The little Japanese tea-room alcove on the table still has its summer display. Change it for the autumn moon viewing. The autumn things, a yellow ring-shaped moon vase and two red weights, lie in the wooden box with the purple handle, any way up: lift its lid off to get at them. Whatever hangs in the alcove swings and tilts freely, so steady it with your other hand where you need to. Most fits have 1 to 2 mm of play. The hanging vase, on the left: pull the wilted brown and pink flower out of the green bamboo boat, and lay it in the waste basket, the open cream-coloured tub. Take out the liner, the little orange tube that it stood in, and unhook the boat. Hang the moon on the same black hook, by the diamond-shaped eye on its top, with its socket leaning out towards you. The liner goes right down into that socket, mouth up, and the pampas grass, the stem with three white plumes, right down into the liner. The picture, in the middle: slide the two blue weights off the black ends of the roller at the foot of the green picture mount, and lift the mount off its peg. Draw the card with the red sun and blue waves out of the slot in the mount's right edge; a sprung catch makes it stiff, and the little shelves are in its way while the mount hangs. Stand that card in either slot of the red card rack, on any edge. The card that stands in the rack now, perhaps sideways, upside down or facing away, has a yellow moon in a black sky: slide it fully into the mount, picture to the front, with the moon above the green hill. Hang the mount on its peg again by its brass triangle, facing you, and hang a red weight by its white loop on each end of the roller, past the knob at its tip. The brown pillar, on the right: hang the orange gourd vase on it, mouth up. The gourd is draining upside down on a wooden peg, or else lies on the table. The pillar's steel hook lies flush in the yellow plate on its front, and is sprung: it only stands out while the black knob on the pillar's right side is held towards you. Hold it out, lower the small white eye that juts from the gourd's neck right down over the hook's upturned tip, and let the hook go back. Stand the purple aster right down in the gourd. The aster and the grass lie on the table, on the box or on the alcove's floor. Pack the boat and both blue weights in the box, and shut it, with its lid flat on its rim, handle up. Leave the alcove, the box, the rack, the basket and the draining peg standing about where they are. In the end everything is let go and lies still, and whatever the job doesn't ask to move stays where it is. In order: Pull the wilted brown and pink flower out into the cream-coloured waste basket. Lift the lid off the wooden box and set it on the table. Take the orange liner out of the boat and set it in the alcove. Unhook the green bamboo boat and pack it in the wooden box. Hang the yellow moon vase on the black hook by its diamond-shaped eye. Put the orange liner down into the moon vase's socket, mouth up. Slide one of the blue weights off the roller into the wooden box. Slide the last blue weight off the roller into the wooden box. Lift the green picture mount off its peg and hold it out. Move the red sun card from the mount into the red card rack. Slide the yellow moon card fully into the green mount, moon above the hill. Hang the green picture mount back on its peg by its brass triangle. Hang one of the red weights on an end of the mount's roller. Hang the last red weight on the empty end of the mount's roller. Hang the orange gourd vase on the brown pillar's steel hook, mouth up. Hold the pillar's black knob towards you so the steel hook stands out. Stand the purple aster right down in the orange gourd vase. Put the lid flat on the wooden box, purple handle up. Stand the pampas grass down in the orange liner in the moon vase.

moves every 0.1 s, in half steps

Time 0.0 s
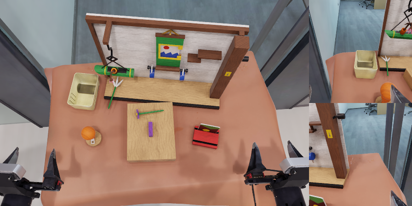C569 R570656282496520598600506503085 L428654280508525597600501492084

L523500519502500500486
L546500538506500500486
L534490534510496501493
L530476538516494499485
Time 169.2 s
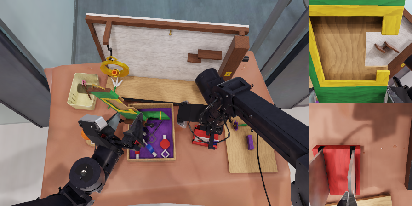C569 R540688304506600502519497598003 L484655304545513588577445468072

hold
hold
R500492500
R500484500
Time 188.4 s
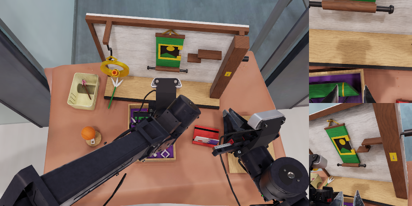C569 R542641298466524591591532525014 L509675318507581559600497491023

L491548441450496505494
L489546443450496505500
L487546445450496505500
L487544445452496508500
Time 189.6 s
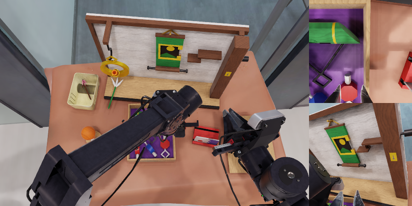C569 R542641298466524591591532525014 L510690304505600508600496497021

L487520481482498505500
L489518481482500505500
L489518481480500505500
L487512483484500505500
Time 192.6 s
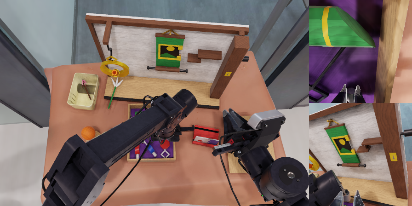C569 R542641298466524591591532525014 L507702301501600494600499499009

L498472500
L500462500
L502452502
L502450502
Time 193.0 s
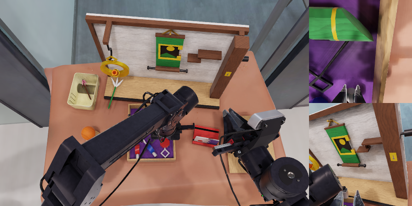C569 R542641298466524591591532525014 L507697301501600493600499499009

L500464500
L500480498
L500488498
L500488500
L500488500
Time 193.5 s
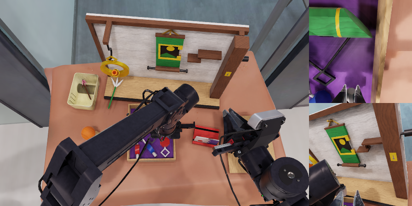C569 R542641298466524591591532525014 L507695301501600493600499499009

L500488500
L502492500
L502496500
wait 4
L502490500495490490492
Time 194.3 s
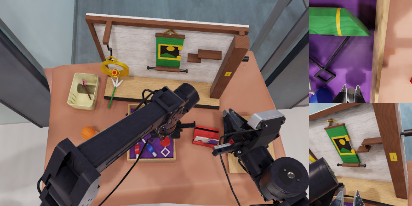C569 R542641298466524591591532525014 L508694301502600493600498499009

L504482502489478481492
L508478504483472477492
L508482506483470477492
L508482504481470477492
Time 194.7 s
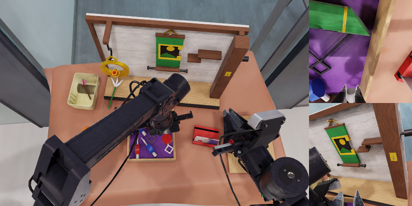C569 R542641298466524591591532525014 L508690302517598486598486517009

L512480505481470475492
L512480507481470475492
L512480507481470475492
L514480507481470475492
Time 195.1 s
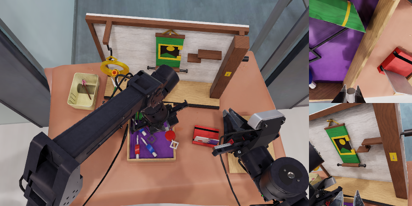C569 R542641298466524591591532525014 L509686303532593480591476534009

L514480509481470475492
L516480509481470475492
L516478509481472475492
L516478509481472473492
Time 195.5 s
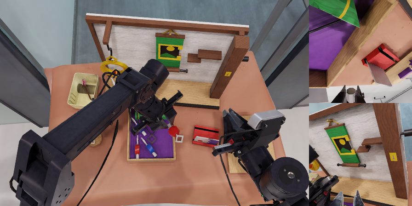C569 R542641298466524591591532525014 L511683305549584478579469554009

L514478509481470473492
L515476511481470473492
L517474513483470473492
L515474513483470473492
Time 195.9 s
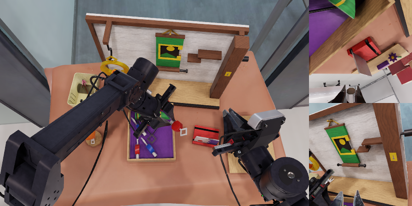C569 R542641298466524591591532525014 L512679306566572481559465573009

L515474513481470473492
R478518493500510506506 L515476513481472471492
R459538486499520510506 L515474515481472471492
R455546484501528514510 L515474515483474475492
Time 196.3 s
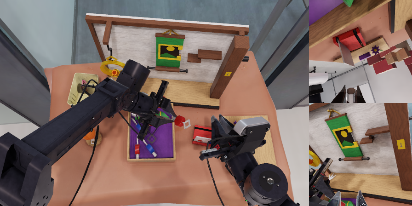C569 R535648295470525592592534520021 L514676308579560487539467586009

R461536488505532518508 L513474513485476477492
R470524490507528516500 L511478511489480479492
R472522495505526516500 L509480510489482479492
R470522498503524516500 L509482510491484482492
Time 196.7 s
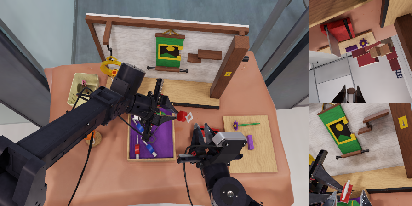C569 R528655293482522596591540508026 L515673309585552494525470592009

R470520500503522514500 L510482508491486484492
R478514499503518512500 L508482508493488486492
R492506500504512508500 L506486504497494490492
R496504506504510506500 L504492502498498494492
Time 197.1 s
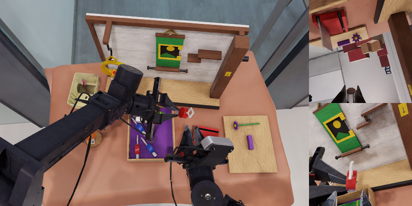C569 R523659293490520597589545500026 L516671311589546499515472595009

R493506512502510506500 L502496500
R491508512502510506500 L502496500
R494508510502510504500 L502496500
R496506508500508504500 L502496500
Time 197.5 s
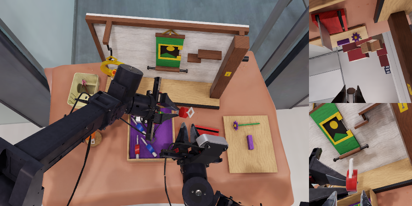C569 R520661296494519598588548496026 L516671311589546499515473595009

R496506508500508504500
R494510508500508502500
R498508506500506502500
hold
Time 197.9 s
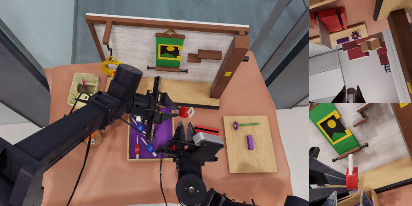C569 R519662297497519598587549493026 L516671311589545499515472595009

hold
hold
hold
hold
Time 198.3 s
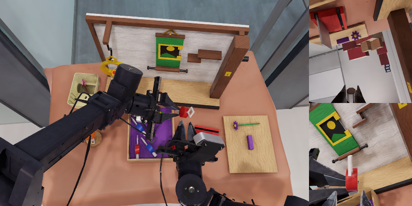C569 R519662297497519598586550493026 L516671311589545499515472595009

hold
hold
hold
R499502514
R499502524
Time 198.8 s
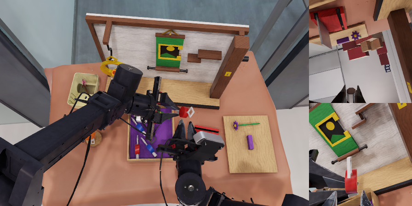C569 R519662298498519598586550492026 L516671311589545499515472595009

R497502526502498498500
R495502520
R495500518
R495500516
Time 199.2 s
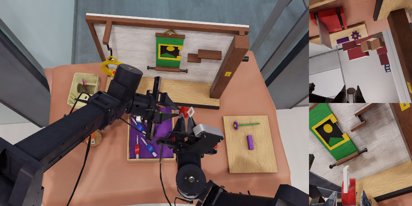C569 R519663303499518598586550492026 L516671311589545499515472595009

R495500512
R495500512
R495502512
R496504510
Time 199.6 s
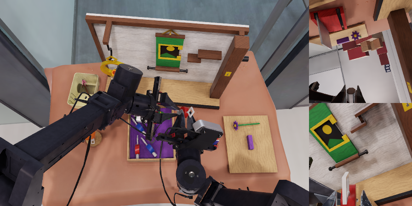C569 R519663305499518598586550492026 L516671311589545499515472595009

R496502506
R496500504502498498473
R496500502500496498473
R500502500500498498486
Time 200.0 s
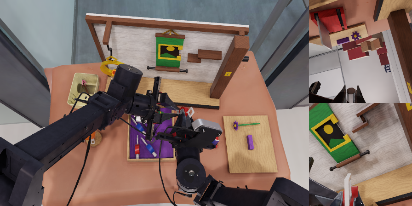C569 R519663305498517598586550493014 L516671311589545499515473595009

R500502498500498498487
R500500498500498498487
hold
hold
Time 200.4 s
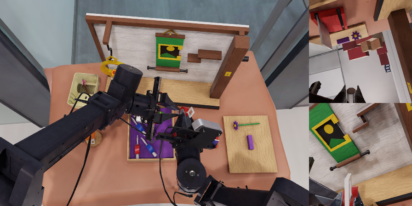C569 R519663305498517599586550493014 L516671311589545499515473595009

hold
hold
R500502500 L500500500500500500514
R500502500 L500500502500500498514
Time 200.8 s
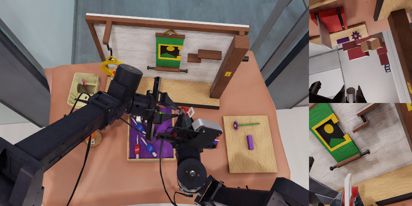C569 R519663305497517598587550494014 L516671311589545499515473595011

L500498500500500498511
L500500500
L482494499
L464482498
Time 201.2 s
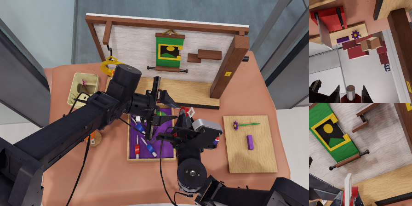C569 R519663305498517598587549494014 L516671311590544499515473595021

L452474498
L452470498
R511512527494502492490 L454478490507514510500
R521524551489502481490 L455484482513526519500
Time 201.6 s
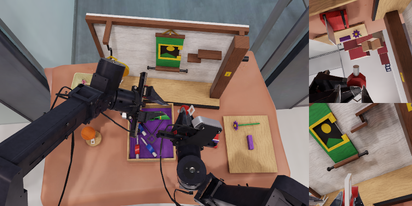C569 R520664309499519598588547492014 L506665311588547497519471594021

R518522539491500484490 L469490484511520515500
R514524537491498482490 L471504479509518516500
R518528549489498477490 L467506476511522519500
R521526551489498479490 L467504480513520519500
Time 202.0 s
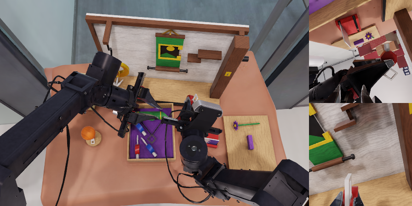C569 R525669318503526597593534488014 L501664308583555488534468588021

R519528551487498477490 L467512476513522519500
R517530557487498475490 L463516474513524521500
R517530551489498477490 L469512476511522519500
R513530551487498477490 L467516474513522521500
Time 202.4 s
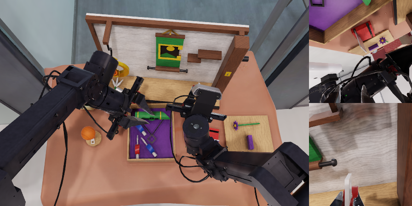C569 R528674327506532595597522486014 L496665304576562483547465581021

R509528561487498475490 L467520472513524523500
R505524552489498477490 L471516475511522519500
R493524550487498477490 L469514470515526521500
R477520555487498477490 L462516466517530525500
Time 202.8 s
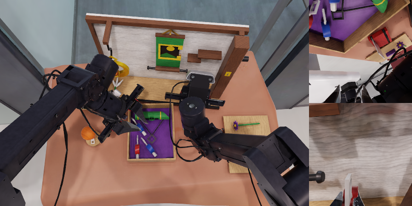C569 R528679340511538592599505486014 L491668299564573477564466569021

R474512535491498486490 L456520464519532527500
R481508511494498492490 L452524466517534529500
R490502499 L449526469519534529500
R496498500 L447526471519536529500
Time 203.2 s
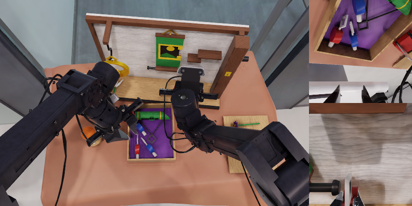C569 R525681343512541590599499488014 L485671294549583474579470553021

L445524477519536529500
L445524479517536529500
L445524481517534529500
L443524485517534527500
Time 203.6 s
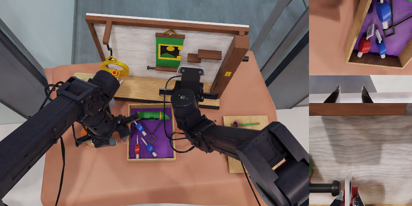C569 R525680343512541591599499487014 L475676290528593476594480529021

L460514492513524519500
L466512496511522517500
L466514498513522519500
L462516496511522519500
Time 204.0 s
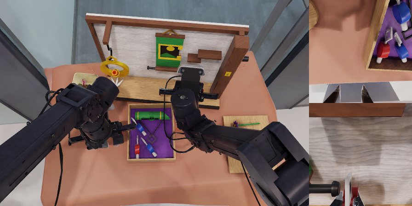C569 R525680343512541591599499487014 L470679289516597479598487515021

L474508499507514512500
L478506499507512512500
L476506499507512512500
L476506499507512512500
